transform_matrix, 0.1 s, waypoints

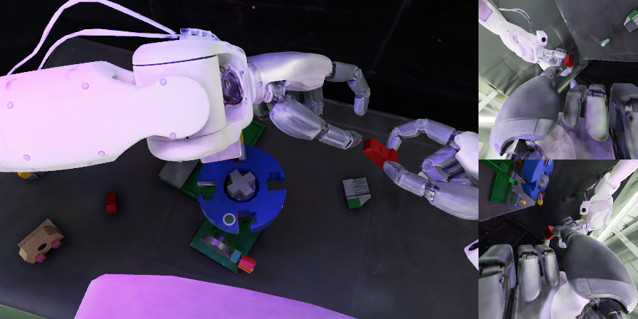R 430 -133 328, 3 92 -39, -97 12 22, 14, tips -41 -82 196, -38 -103 196, -21 -75 99, -2 -79 92, 15 -87 82. L 444 -75 366, -16 -77 -62, 98 -5 -19, 35, tips -48 75 198, -46 119 199, -20 75 102, 0 77 96, 19 83 84. Camera 187 3 796, 38 9 -92, 24 -97 0
right matrix: -0.249 -0.968 0.028 0.430 -0.369 0.122 0.921 -0.133 -0.895 0.219 -0.388 0.328; gripper: 0.014; thumb: -0.041 -0.082 0.196; index: -0.038 -0.103 0.196; middle: -0.021 -0.075 0.099; ring: -0.002 -0.079 0.092; little: 0.015 -0.087 0.082
left matrix: -0.118 0.979 -0.164 0.444 0.634 -0.053 -0.771 -0.075 -0.764 -0.195 -0.615 0.366; gripper: 0.035; thumb: -0.048 0.075 0.198; index: -0.046 0.119 0.199; middle: -0.020 0.075 0.102; ring: 0.000 0.077 0.096; little: 0.019 0.083 0.084

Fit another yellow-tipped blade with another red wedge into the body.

right matrix: -0.259 -0.965 0.033 0.434 -0.360 0.128 0.924 -0.132 -0.896 0.228 -0.380 0.333; gripper: 0.000
left matrix: -0.117 0.980 -0.164 0.445 0.635 -0.053 -0.771 -0.075 -0.763 -0.194 -0.616 0.369; gripper: 0.038; ring: 0.000 0.077 0.095
